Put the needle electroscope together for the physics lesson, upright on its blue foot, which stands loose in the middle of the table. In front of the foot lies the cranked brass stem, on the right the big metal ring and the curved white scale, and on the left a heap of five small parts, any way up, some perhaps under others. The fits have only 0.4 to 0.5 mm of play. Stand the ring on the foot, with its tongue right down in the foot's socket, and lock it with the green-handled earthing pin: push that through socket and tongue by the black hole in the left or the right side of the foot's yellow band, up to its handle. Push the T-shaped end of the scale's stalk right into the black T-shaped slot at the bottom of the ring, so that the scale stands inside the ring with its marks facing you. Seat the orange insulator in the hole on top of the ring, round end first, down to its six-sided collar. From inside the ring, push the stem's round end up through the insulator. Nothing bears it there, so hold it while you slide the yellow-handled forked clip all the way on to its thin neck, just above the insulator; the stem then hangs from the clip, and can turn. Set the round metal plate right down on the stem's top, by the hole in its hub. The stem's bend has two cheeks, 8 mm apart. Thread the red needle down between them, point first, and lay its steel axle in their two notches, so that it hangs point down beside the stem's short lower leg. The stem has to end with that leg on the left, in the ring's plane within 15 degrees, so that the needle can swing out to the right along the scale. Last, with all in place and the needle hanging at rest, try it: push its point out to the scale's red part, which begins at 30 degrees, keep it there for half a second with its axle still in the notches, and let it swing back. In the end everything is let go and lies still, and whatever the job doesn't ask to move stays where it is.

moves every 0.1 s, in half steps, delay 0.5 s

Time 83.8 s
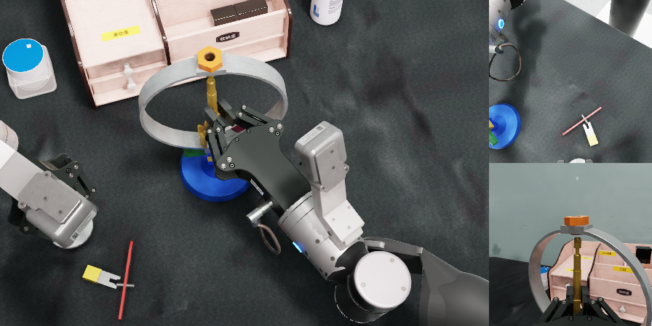C563 R493677351436489576576504564010e603652276 L457693320538592490443514419028e418589261

L491518492491488503500
L493516493491488503500
L495512495494490501500e496516497
L495512495494492501500e496516497
L495512495494490501500
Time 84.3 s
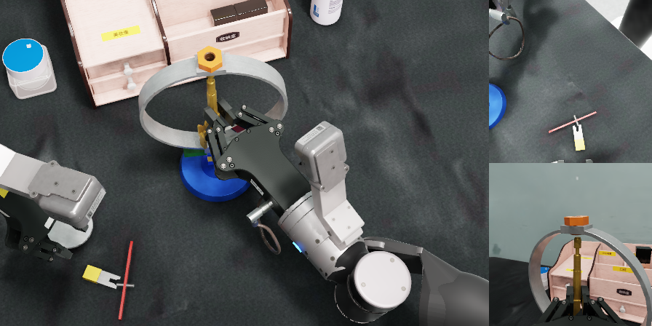C563 R493677351436489576576504564010e603652276 L454699318540591487459504409028e417595261

L494510497496492499500
L498504500
hold
hold
hold
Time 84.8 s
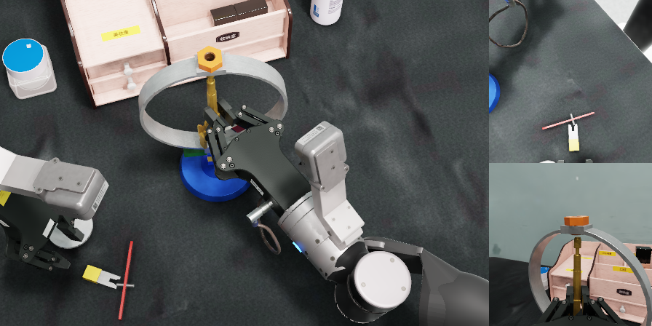C563 R493677351436489576576504564010e603652276 L453702316540591484467498406028e417597261

hold
L505510497501500506500
L509520495504500513500
L520532491505500517500
L524542490505500519500
L522542488504502513500
L518536491501502506500e503524505
